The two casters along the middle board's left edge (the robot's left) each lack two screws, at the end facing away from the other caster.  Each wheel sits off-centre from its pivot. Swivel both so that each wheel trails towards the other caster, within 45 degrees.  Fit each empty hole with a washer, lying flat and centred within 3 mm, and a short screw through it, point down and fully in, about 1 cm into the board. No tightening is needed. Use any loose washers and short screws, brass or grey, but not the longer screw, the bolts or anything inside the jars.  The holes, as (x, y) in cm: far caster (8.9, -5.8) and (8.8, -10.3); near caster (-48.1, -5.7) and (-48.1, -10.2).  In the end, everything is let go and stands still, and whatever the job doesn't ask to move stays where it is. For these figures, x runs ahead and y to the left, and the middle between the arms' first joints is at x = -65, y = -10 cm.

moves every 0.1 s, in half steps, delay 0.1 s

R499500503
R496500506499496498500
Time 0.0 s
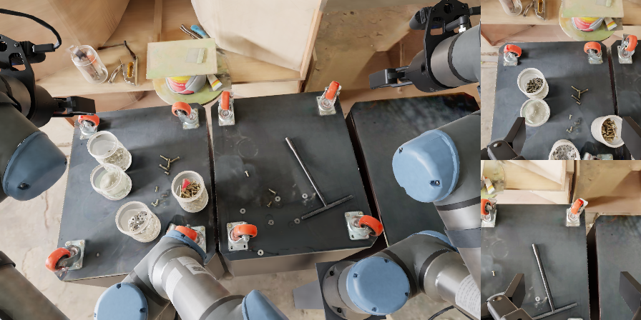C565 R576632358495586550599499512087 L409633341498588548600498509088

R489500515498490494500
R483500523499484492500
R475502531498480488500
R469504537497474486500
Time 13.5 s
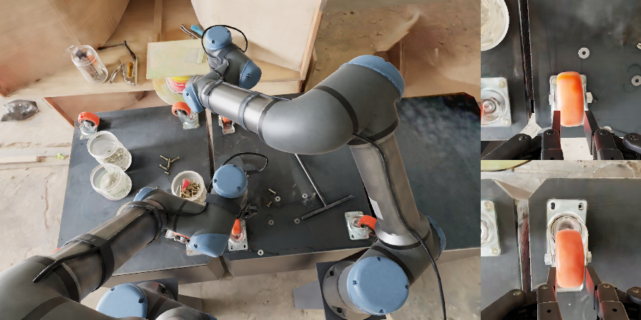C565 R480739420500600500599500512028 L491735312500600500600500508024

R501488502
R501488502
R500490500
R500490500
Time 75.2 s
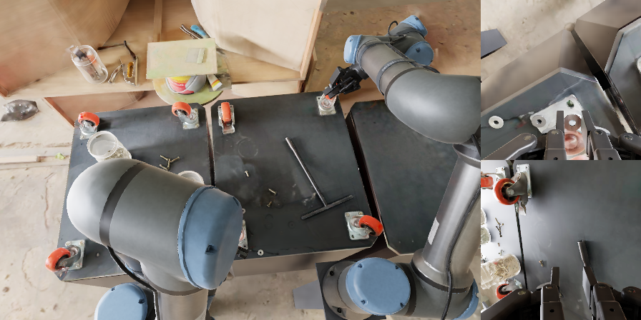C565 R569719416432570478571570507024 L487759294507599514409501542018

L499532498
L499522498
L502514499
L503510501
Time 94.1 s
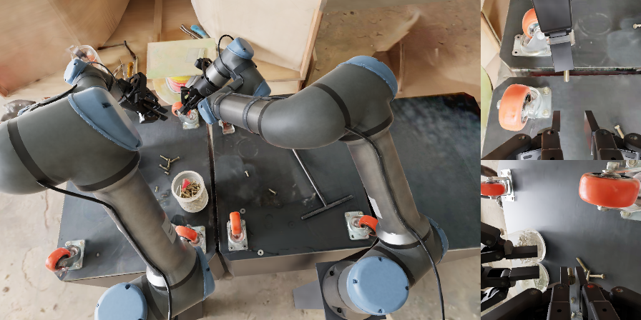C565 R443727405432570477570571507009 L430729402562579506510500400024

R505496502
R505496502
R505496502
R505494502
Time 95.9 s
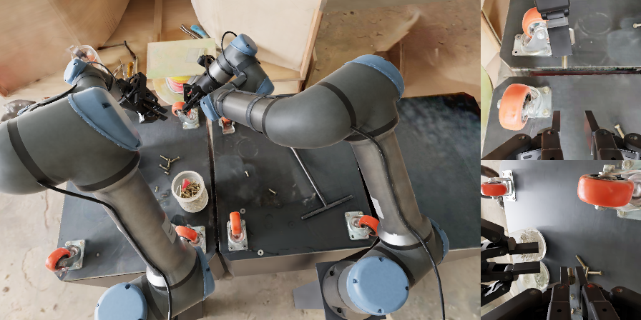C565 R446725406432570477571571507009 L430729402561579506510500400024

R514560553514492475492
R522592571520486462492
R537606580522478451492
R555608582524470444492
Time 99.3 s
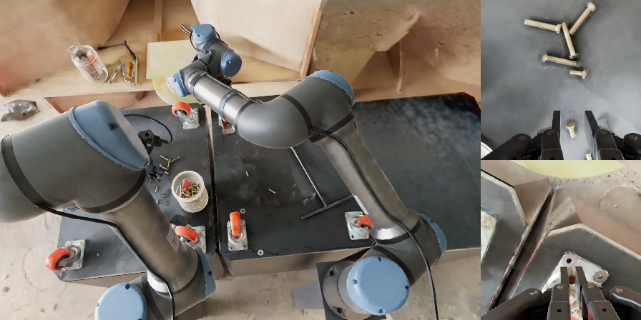C565 R472758437508599487581501558009 L419759352508600500596492472024

L494506451497470514500
L495504463497476510500
L498502477500486506500
L500502489501494502500
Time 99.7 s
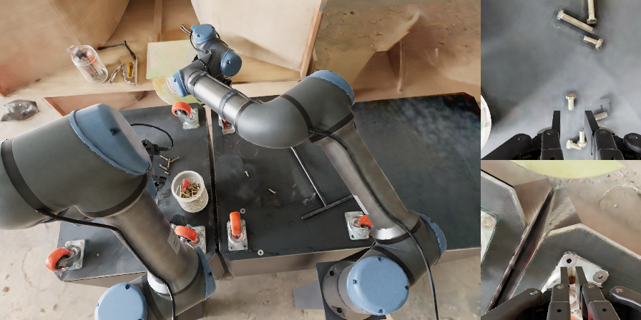C565 R472758437508599487581501558009 L417759344501600500599499488024

L500500496
hold
hold
hold
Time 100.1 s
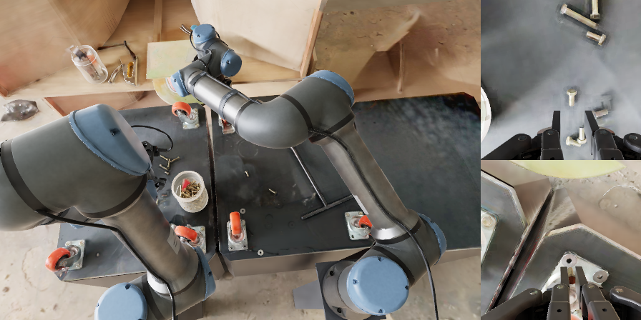C565 R472758437508599487581501558009 L417759344500600500599500488024

hold
R498510501 L502504499500500500493
R498520501 L502508499500500500493
R498522501 L502512499500500500494
R500516500 L501512497
R500510500 L501512497
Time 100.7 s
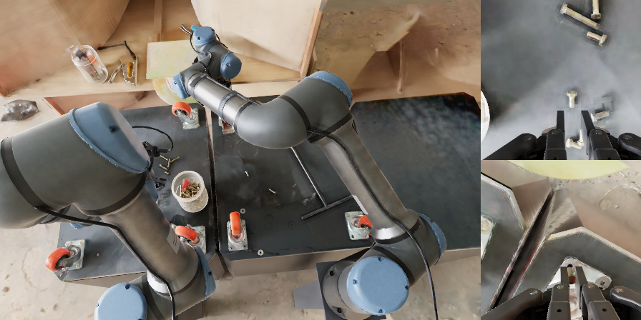C565 R472761437508599487581501558009 L417760344500600500599500488018

R500506500 L502510499
L502512499
L502510499
L502512499
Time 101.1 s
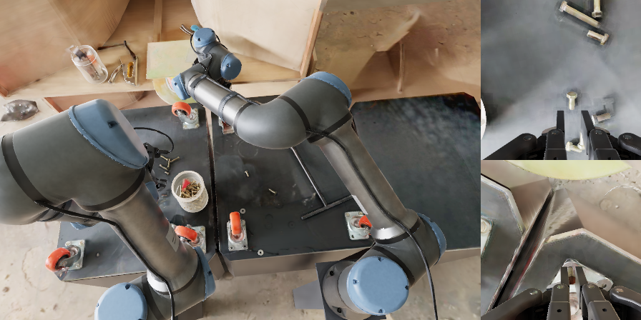C565 R472762437508599487581501558009 L417762344500600500599500488018

L502510499
L502512499
L502510499
L502512499
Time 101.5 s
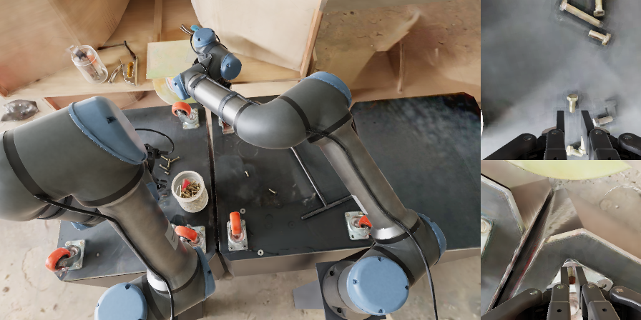C565 R472762437508599487581501558009 L417764344500600500599500488018

L502510499
R500502500 L502512499
L502514499
R502504499 L502512499
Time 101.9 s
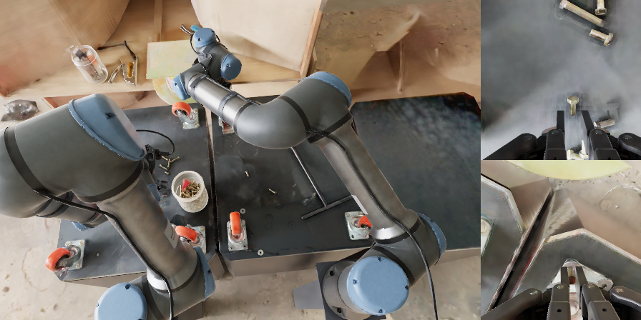C565 R472762437508599487581501558009 L417766344500600500599500488018

R502504499 L502508499
R502506499
R500506500
R502508499
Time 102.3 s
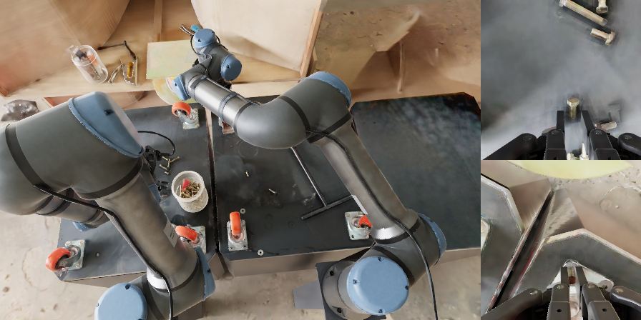C565 R472763437508599487581501558009 L417767344500600500599500488018

R500506500
R500506500
R501506502
R500504500
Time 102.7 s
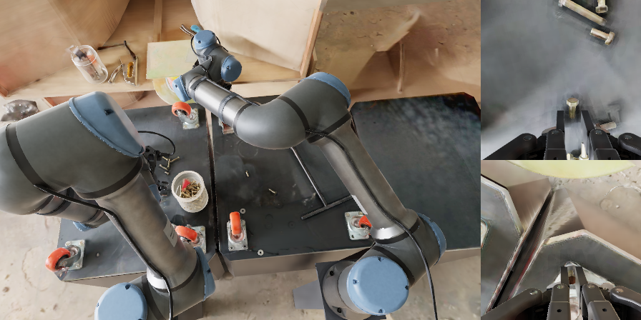C565 R472764437508599487581501558009 L418767344500600500599500488018

R500504500
R501502502500500500516 L500500500500500500482
R501500502500500500516 L500500500500500500482
R500500500500500500516 L500500500500500500483
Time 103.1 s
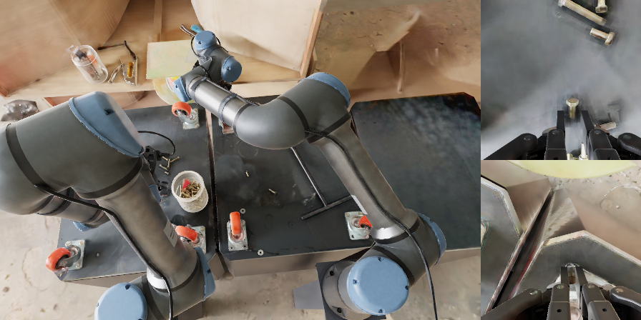C565 R472765437508599487581501558013 L418767344500600500599500488011

R500498500500500500507 L500500500500500500495
L500500500500500500495
L500500500500500500495
R499492503 L500494500
R499488503 L500490500
R499478503 L500478500
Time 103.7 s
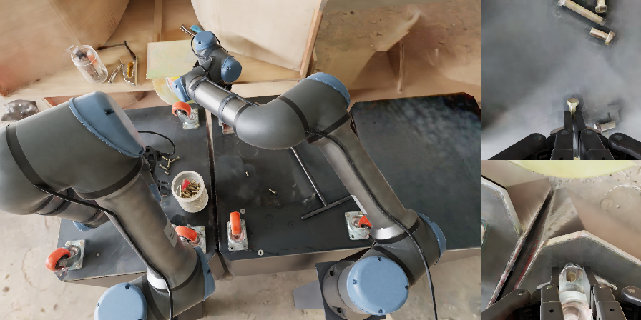C565 R472765437508599487581501558025 L418767344501600500599500488004

R498472505 L500472500
R496464506 L500466500500516500495
R497466508 L500468500500532500495
R498472505 L500480500500534500495
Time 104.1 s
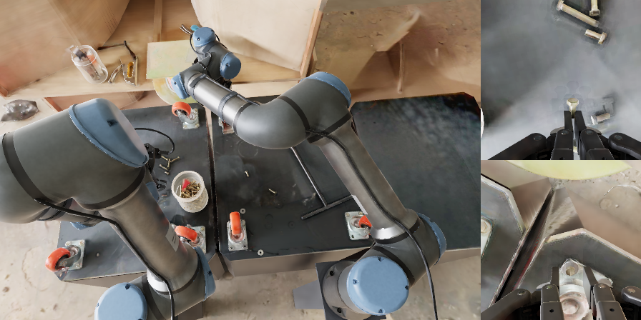C565 R472760437508599487581501558025 L418761344501600500598499479004

R500482504 L498490501500522500495
R501488502 L498498501500514500495
R499488503 L498498501500514500495
R501488502 L498500501500514500495
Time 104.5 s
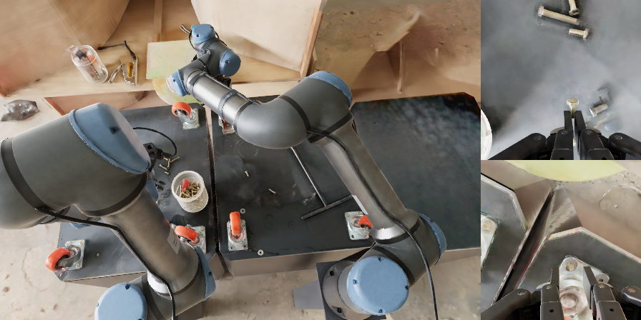C565 R472758438508599487581501558025 L418760344501600500595499467005

R501488502 L498500501500514500495
R499488503 L500500500500514500495
R501490502 L500500500500514500495
R500490504 L500500500500514500495
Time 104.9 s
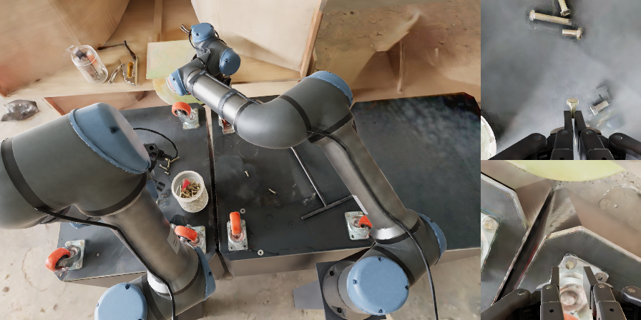C565 R471757438508599487581501558025 L418760344501600500591499459005

R501490502 L500500500500514500495
R499490503 L500500500500512500495
R501494502 L500500500500532500495
R501494502 L500500500500554500495
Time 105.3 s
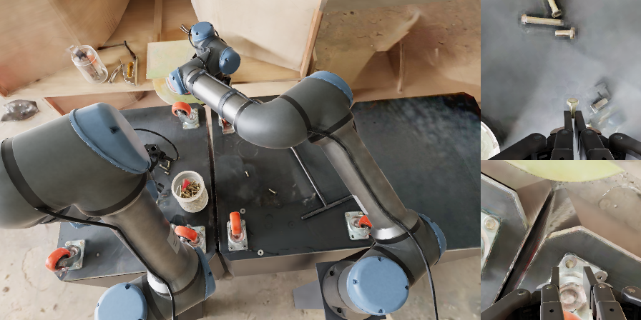C565 R471756438508599487581501558025 L418760344501600500587499450005

R501496502 L500500500500546500495
R501496502 L500500500500520500495
R501494502
R501496502
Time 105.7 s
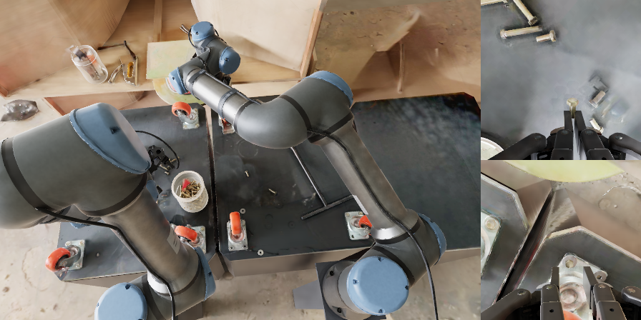C565 R471756438508599487581501558025 L418760344501600500575499434005

R501496502
R501496502
R501496502
hold
R501496502
R501496502
R501496502
R501496502
R501496502
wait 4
L504498509501504497495
L513498540503514490495
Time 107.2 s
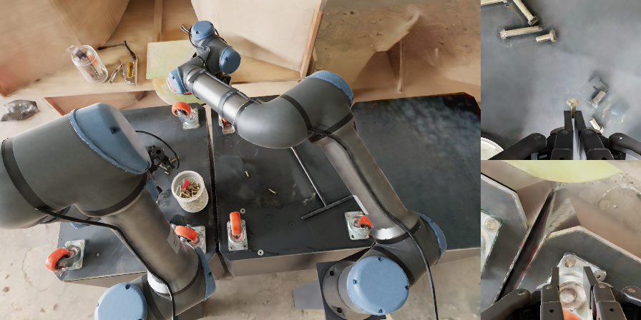C565 R471756438508599487581501558025 L418760344501600500575499434005

L530494579505528479495
L546488617509540467495
L559474640512550459495
L568460656517554455495
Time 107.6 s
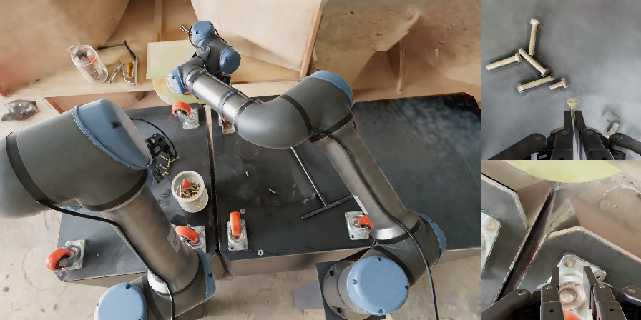C565 R471756438508599487581501558025 L424758359516599502560492421005

L575442660521556454495
L578430654525552454495
L575422641526546456495
L564424619524538463495
